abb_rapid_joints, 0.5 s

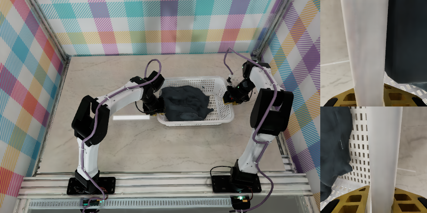R joints -9 113 89 -70 -19 -13, 358 -314 87, -2 34 -94, 3 -94 -34, 12. L joints -37 115 89 -52 16 -40, 313 10 81, -2 -34 -94, 2 -94 34, 11. Camera -172 -2 965, 51 1 -86, -1 -100 -2
T_ROB_R: MoveAbsJ [-9.4,113.2,88.6,-70.1,-19.0,-12.6], vmax, fine, tool0;
T_ROB_R: g_MoveTo 11.8;
T_ROB_L: MoveAbsJ [-37.3,115.1,89.2,-52.0,16.2,-40.1], vmax, fine, tool0;
T_ROB_L: g_MoveTo 10.7;

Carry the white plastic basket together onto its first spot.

T_ROB_R: MoveAbsJ [-9.4,112.0,96.7,-79.1,-19.2,-12.2], vmax, fine, tool0;
T_ROB_R: g_MoveTo 0.0;
T_ROB_L: MoveAbsJ [-37.3,113.4,97.4,-61.6,15.5,-40.9], vmax, fine, tool0;
T_ROB_L: g_MoveTo 0.0;
